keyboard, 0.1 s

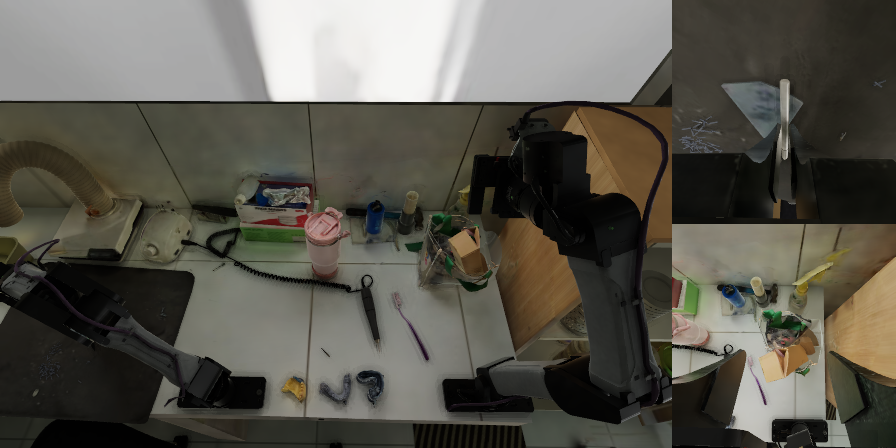R 294 533 430, 2 55 83, 100 -1 -2, 87. L -658 926 330, -9 98 16, 85 -1 52, 8. Camera 956, -1 82 57, 100 1 0

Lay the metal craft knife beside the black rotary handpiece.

L> w1 x8
